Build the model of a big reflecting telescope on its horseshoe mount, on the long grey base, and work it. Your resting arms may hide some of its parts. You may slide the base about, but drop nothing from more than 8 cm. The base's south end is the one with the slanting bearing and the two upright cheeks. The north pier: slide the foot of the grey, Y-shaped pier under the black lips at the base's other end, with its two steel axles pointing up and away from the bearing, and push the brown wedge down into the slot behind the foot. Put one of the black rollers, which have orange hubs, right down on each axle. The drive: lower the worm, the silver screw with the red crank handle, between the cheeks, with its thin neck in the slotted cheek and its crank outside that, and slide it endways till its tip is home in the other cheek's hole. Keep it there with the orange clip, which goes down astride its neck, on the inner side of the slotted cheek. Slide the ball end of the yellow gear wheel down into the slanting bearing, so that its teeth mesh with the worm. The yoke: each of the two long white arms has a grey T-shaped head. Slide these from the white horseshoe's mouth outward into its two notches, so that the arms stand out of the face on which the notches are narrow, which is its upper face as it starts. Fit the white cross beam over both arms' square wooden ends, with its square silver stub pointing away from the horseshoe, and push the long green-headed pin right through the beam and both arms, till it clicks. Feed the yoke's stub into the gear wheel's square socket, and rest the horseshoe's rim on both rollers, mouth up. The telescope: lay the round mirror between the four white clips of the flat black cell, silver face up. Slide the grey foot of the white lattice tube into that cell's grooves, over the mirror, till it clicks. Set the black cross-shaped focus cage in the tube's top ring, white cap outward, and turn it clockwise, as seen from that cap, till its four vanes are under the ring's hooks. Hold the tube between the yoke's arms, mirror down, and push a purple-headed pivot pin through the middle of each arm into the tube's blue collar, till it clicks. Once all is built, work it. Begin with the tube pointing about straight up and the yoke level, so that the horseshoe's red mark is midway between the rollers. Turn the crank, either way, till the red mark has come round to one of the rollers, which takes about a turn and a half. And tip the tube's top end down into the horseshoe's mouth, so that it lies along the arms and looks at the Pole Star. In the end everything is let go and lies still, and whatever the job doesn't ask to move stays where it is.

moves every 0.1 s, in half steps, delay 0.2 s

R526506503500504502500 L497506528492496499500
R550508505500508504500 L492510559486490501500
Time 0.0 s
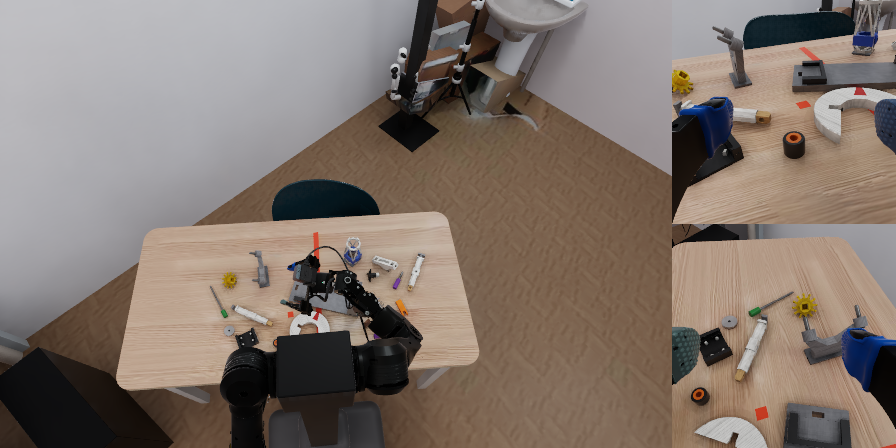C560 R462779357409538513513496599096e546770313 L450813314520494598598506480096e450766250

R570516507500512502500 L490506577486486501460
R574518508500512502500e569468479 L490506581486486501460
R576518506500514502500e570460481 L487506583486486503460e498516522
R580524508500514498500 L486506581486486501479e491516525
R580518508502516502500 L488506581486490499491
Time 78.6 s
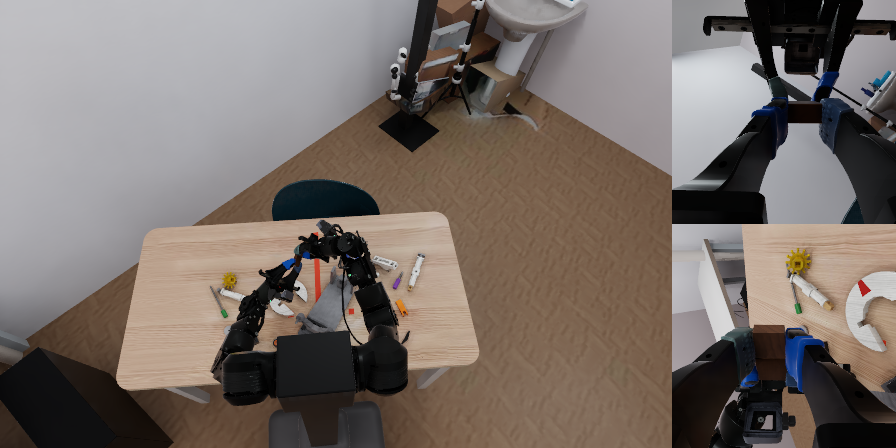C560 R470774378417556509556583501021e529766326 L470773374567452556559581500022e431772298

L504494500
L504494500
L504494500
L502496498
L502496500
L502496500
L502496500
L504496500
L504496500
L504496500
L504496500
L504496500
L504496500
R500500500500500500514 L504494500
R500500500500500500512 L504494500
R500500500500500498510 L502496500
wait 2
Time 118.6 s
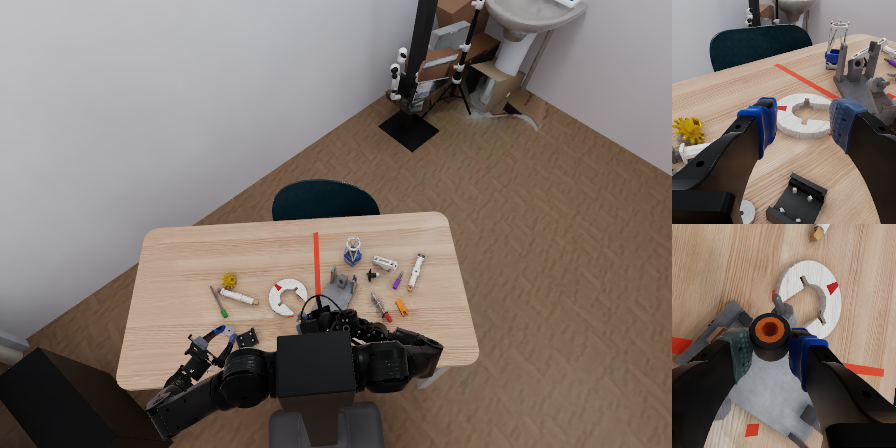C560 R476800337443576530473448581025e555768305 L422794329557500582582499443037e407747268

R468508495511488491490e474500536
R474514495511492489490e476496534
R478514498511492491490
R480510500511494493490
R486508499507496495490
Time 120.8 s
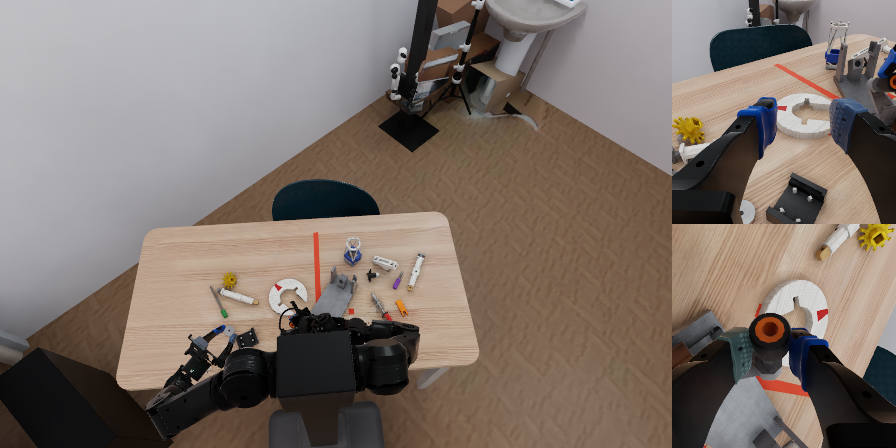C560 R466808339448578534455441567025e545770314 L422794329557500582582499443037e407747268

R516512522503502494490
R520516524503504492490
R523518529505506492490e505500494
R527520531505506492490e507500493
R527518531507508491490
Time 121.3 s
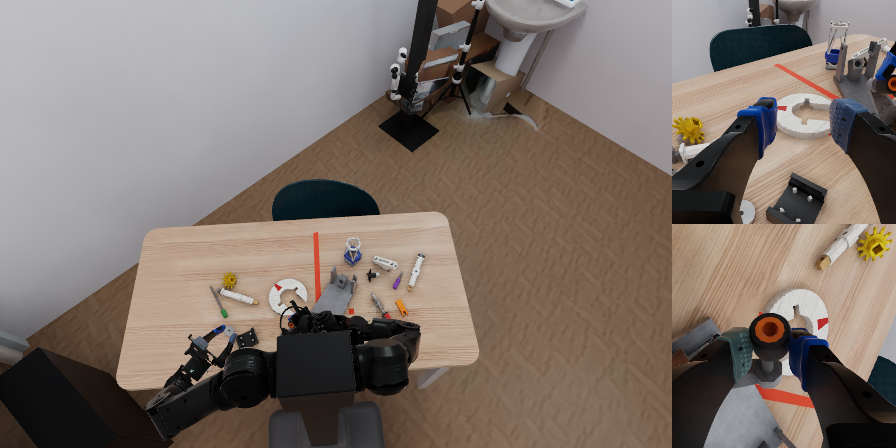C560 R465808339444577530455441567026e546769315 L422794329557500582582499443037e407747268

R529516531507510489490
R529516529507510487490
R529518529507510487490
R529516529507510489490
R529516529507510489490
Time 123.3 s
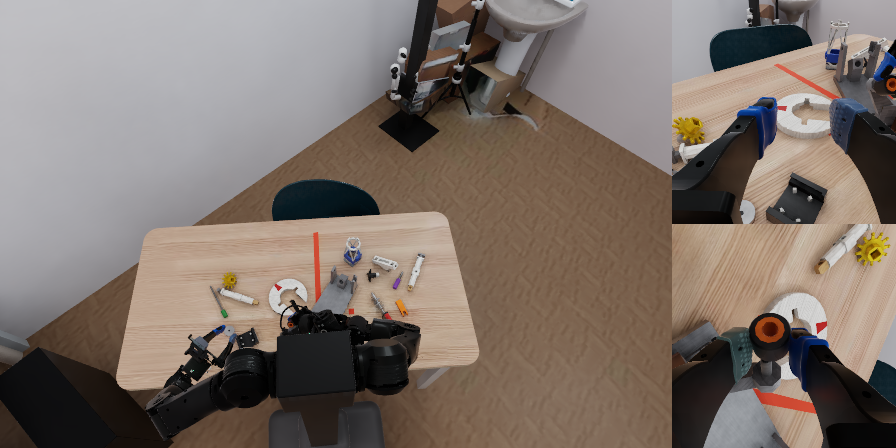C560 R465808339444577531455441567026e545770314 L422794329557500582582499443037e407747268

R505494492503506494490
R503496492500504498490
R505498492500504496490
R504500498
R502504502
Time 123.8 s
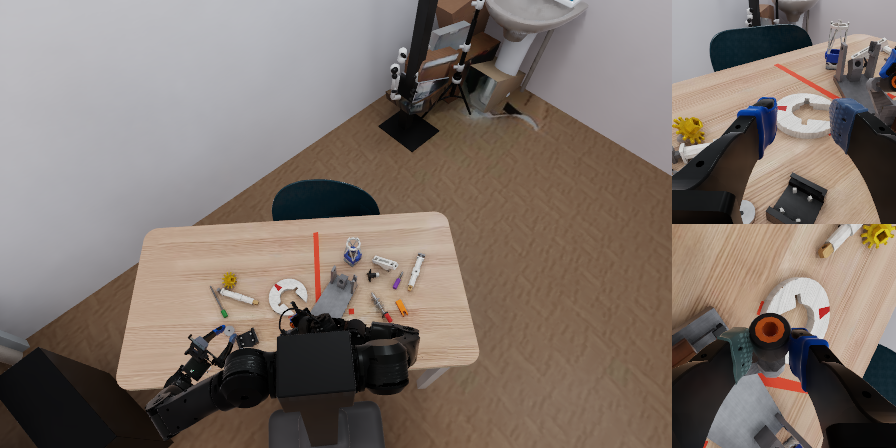C560 R468808339451579537455441567026e545771312 L422794329557500582582499443037e407747268

R502502502
hold
hold
hold
R500502504
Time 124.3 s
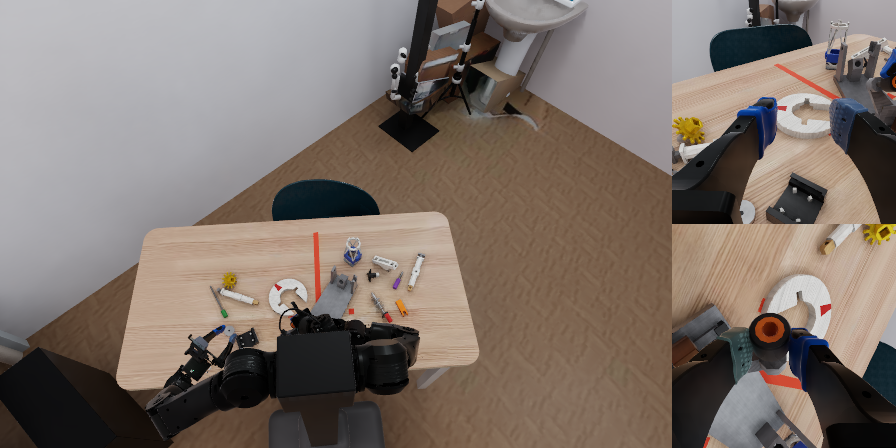C560 R468808339451580536455442567026e545771312 L422794329557500582582499443037e407747268

R501504508498502504490
R505506511
R509510513
R511512515
R514514520
R516514522503504494490
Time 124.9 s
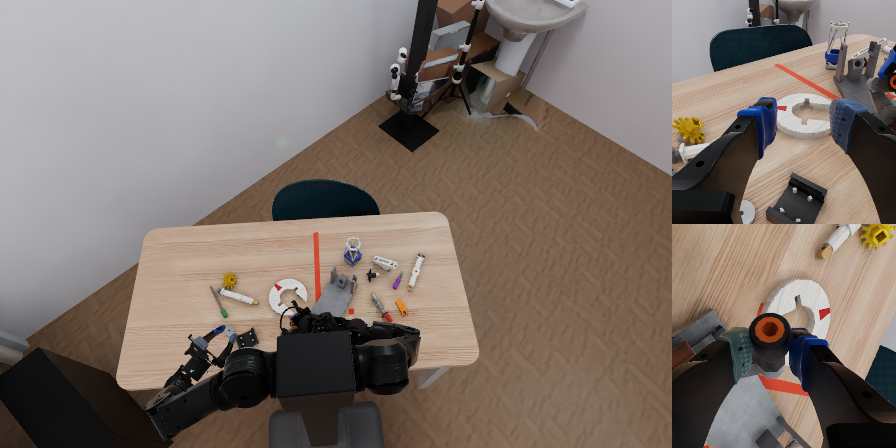C560 R467808339447578533456442568026e545771313 L422794329557500582582499443037e407747268

R520518524503504494490
R521520526503506494490
R514512516
R509506507
R508504505
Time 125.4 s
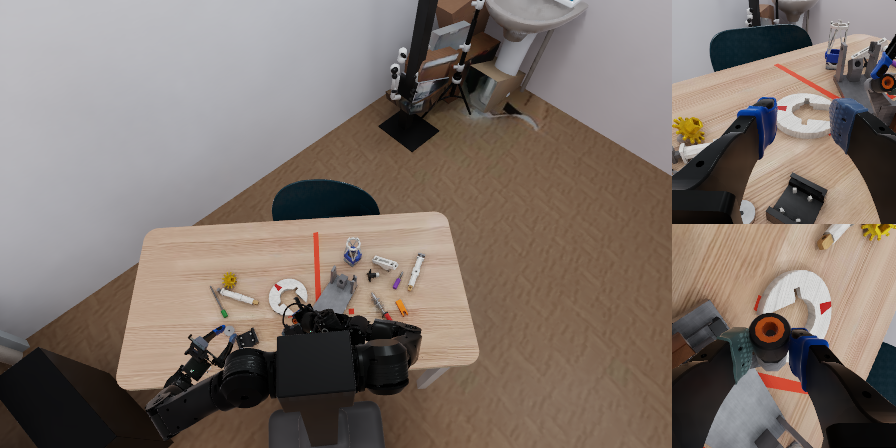C560 R468810342448578535457441569026e546770313 L422794329557500582582499443037e407747268

R508504505
R508504505
R508504505
R508504503
R508504503
R506504503
R504504502
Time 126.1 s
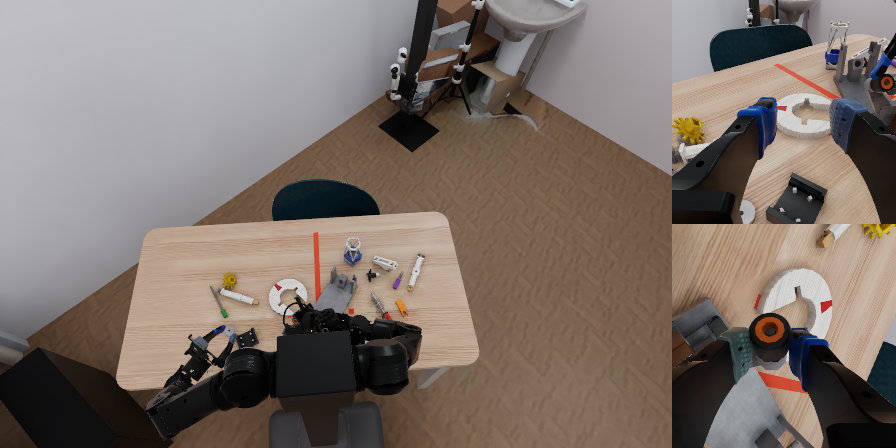C560 R469810343448578534457442569026e546770313 L422794329557500582582499443037e407747268

R504502502
R504502502
R504502502
R504502502
R504502502
R504502502
R504502502
R504502502
R504502502
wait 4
R500502502502500498490
R502502502
R502504504502500496490
R501504506
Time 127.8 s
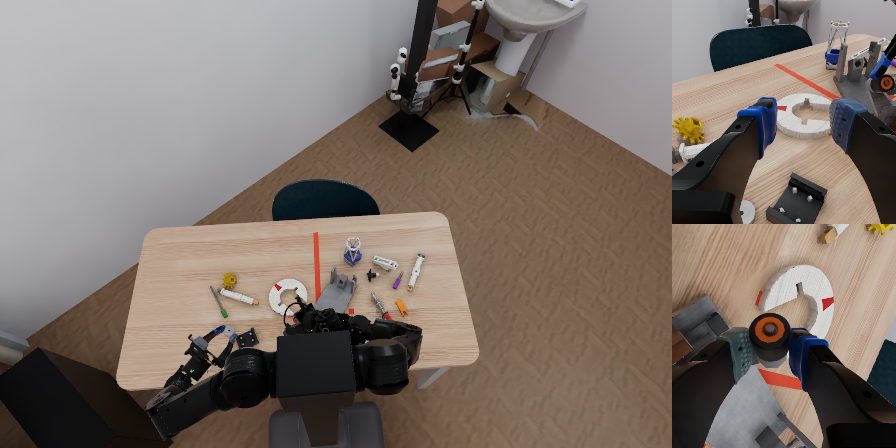C560 R469811343449579535457442569026e546770313 L422794329557500582582499443037e407747268

R501504506
R502504504
R502504504
R503504506
R503504506
R502504504
R502504504
R504504504
R502504504
R502504504
R503504506
R502504504
R501504506
R504502504502502498518
R504502504500502498518
R502502502500500500515
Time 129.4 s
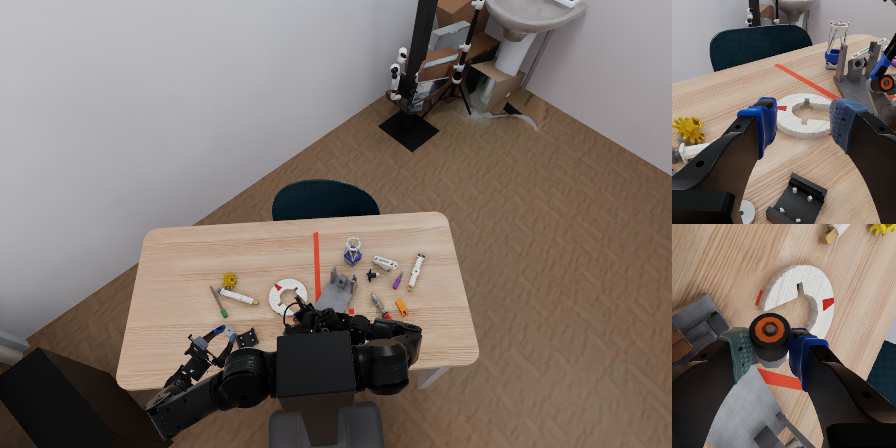C560 R470811343450579535456442568027e546770314 L422794329557500582582499443037e407747268

R489494493497496506500
R487494491497498506500
R487494491497498506500
R496478481497496506500
R507462475497498506500
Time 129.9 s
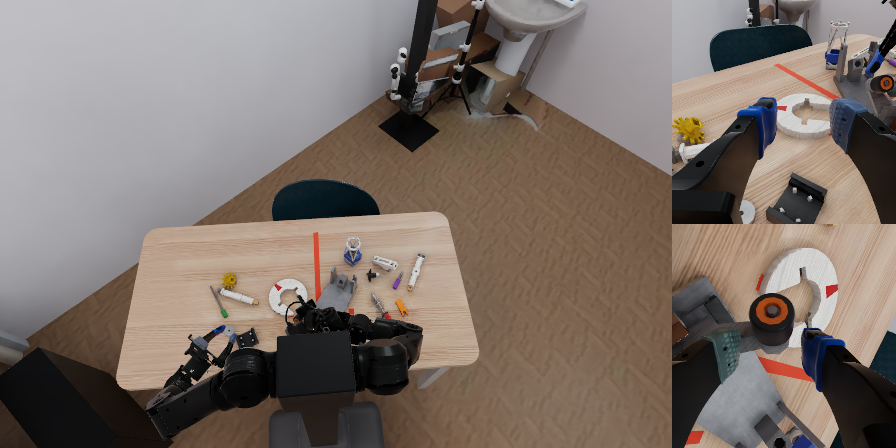C560 R472812345453580537455442568042e547769313 L422794329557500582582499443037e407747268

R515460487491510509500
R522470504485522511500
R530480517485530513500
R532484517484534514500e526484499
R539496516483534512513e528480499
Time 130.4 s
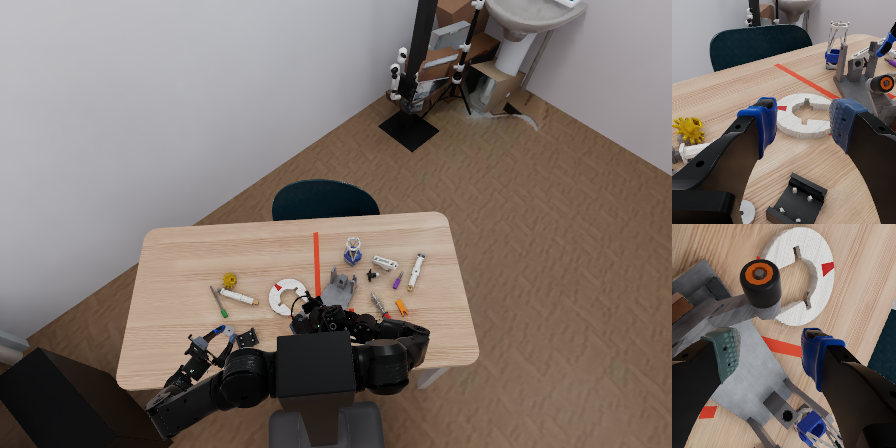C560 R479805347457581539467445577042e552768312 L422794329557500582582499443037e407747268

R542500520485534511513
R544504523487536511507
R543510516485536513500
R543518510485534513500
R547520511485536513500
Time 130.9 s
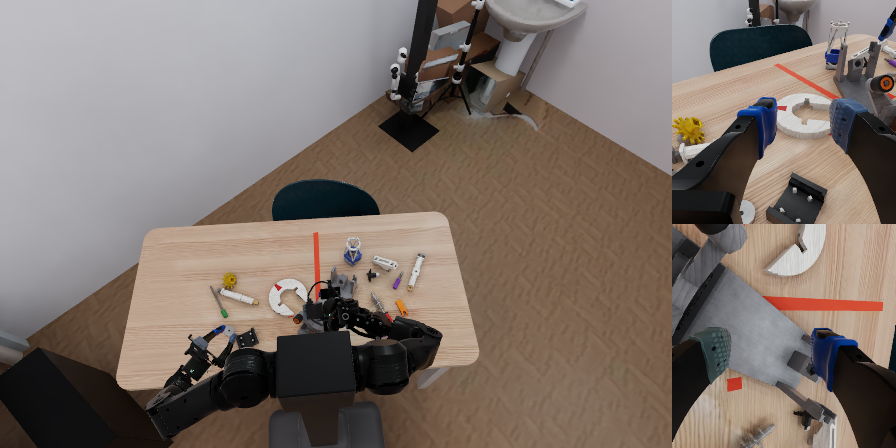C560 R491806353464583543498453588054e558764309 L422794329557500582582499443037e407747268

R548522507483536512500
R548520507485536513500
R546520505485536513500
R546522503484536514500
R546522503484536514500
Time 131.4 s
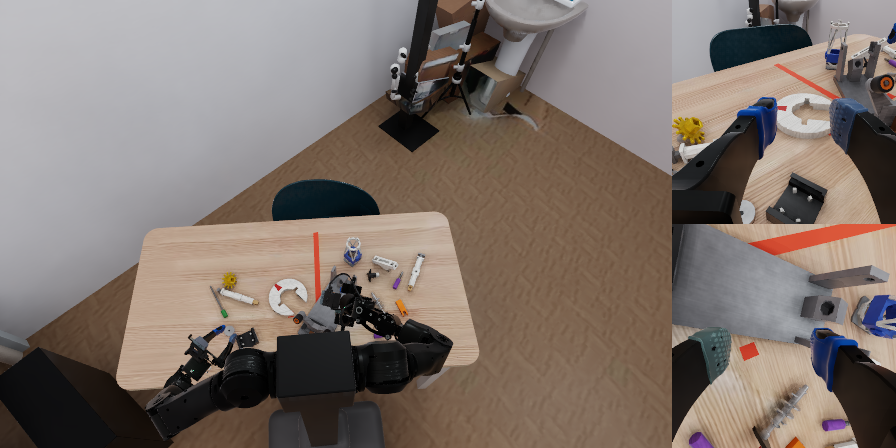C560 R505811356473586543530465589054e563762304 L422794329557500582582499443037e407747268

R550524503485536513500
R548524503485534513500
R548524503485536513500
R546524503485536511500
R544526502485536511500
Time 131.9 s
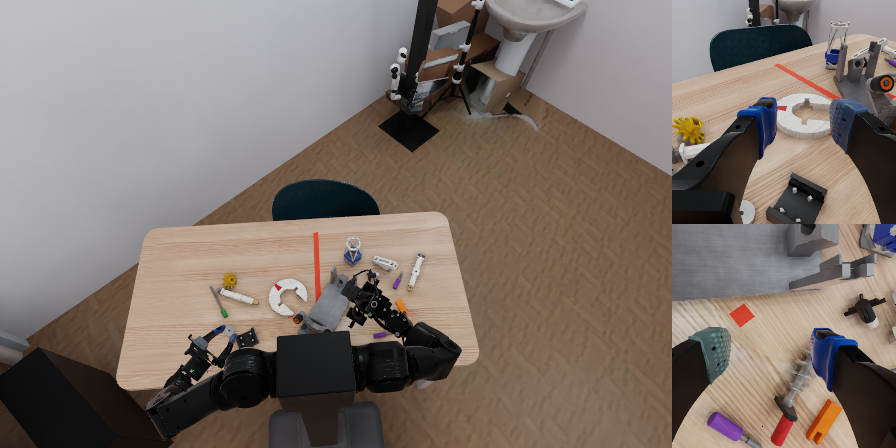C560 R520817358479589539559480578054e566760301 L422794329557500582582499443037e407747268

R542528504485536513500
R536528504487532511500
R522520504491522509500
R512516503493518509500
R510514505493516509500
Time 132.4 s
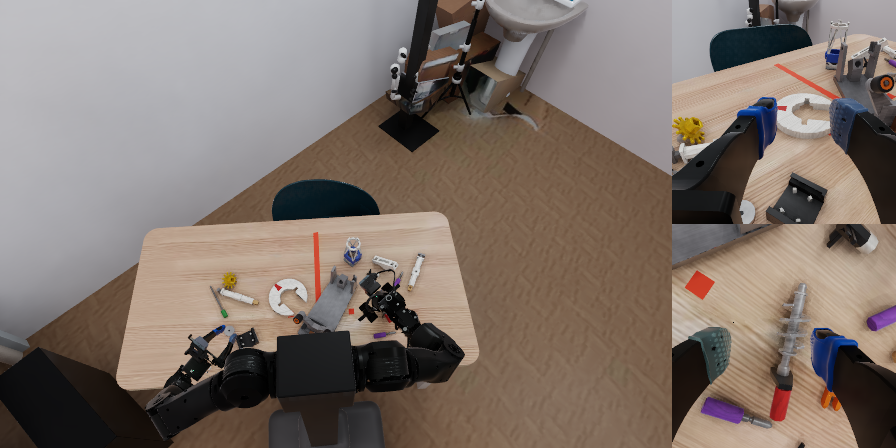C560 R532823358485593533579491561054e566760299 L422794329557500582582499443037e407747268

R508514505493514507500
R500510504495512508500
R495506506497510508500
R495506506497510508500
R496508504497510508500
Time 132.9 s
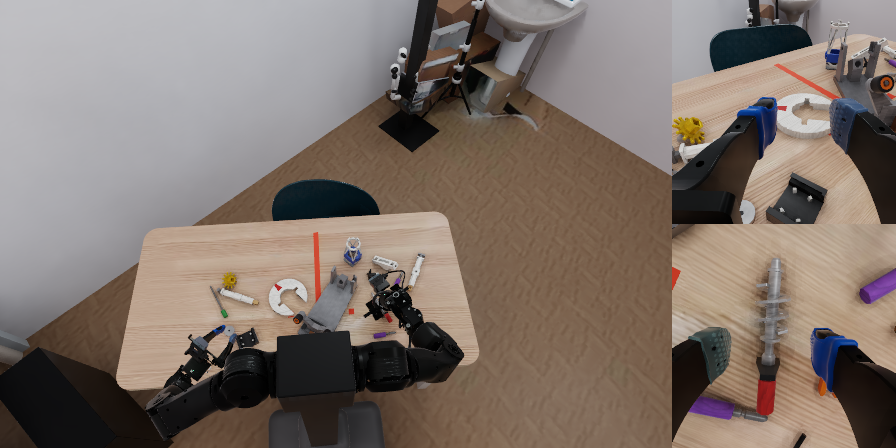C560 R537826359486595529585496552054e566760299 L422794329557500582582499443037e407747268

R493508505497508508500
R493508505499508508500
R489504505501504506500
R486500503501502506500
R482500502501500506500
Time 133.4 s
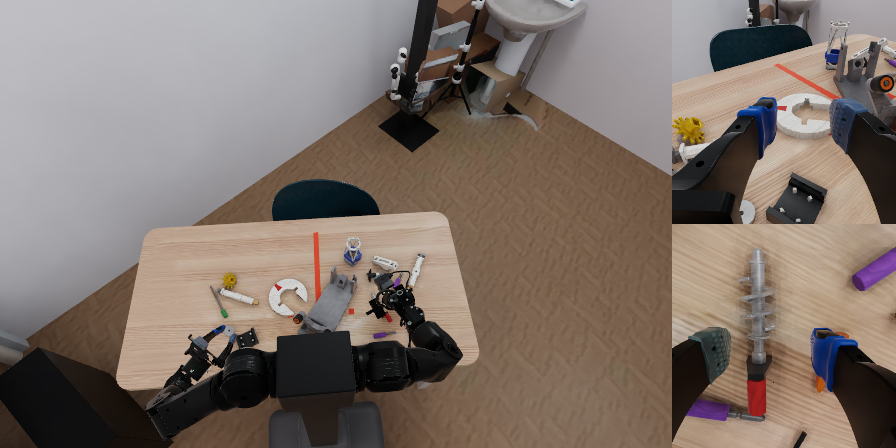C560 R540828359487596527589499546054e565761300 L422794329557500582582499443037e407747268

R482500502501500506500
R484500502
R484500502
R484500502
R482498502504500504500
R482498502504500504500
R486500501
R488500501
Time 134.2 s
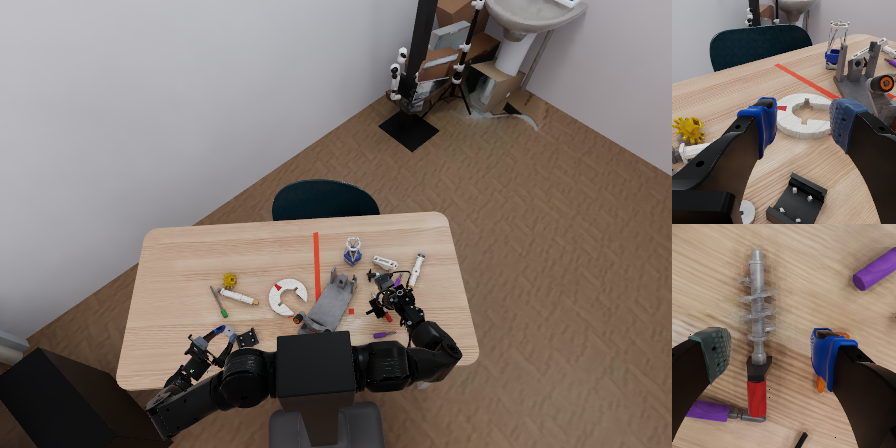C560 R539827359487595527589500546054e565761300 L422794329557500582582499443037e407747268

R488500501
R488500501
R488500501
R488500503
R490500501
R492500499
R494500499
R494500499
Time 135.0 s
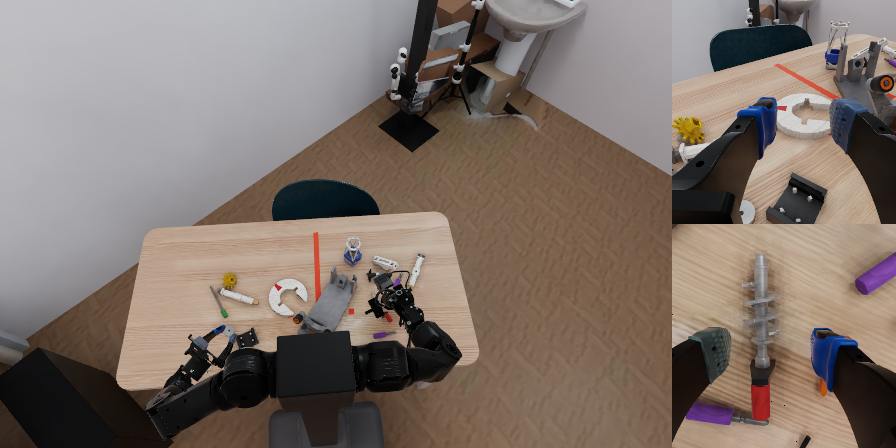C560 R538827360486595528589500546054e565761300 L422794329557500582582499443037e407747268

R494500499
R494500501
R494500499
R494500499
R494500499
R494500499
R494500499
R496500500
R496500500
hold
R490516501500500502500
R484526502500500504500
R486524501
R489518505
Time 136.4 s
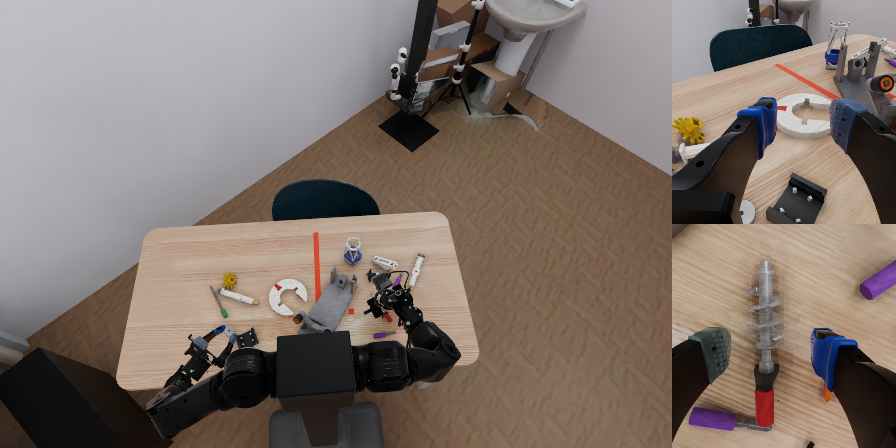C560 R537830359484595528589501546054e564762300 L422794329557500582582499443037e407747268

R491518507
R491518507
R493512505
R495510508
R497512508
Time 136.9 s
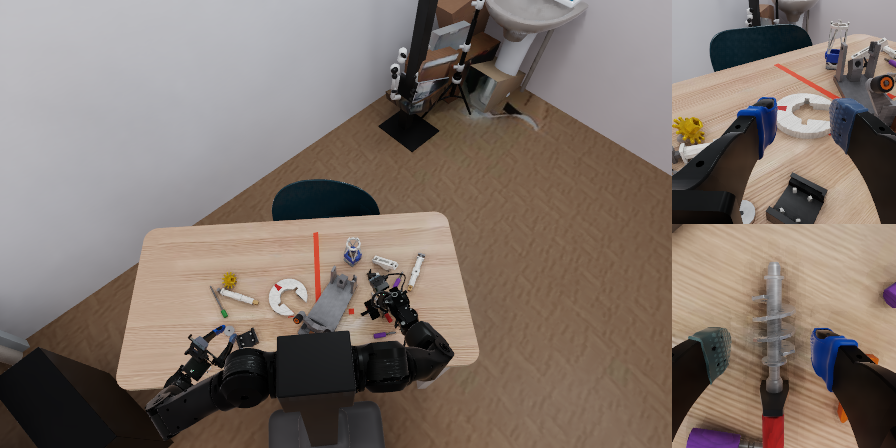C560 R535834360484595528589502546054e561765302 L422794329557500582582499443037e407747268

R495514508
R495512506
R495508506
R498502504
R498500504502500502460
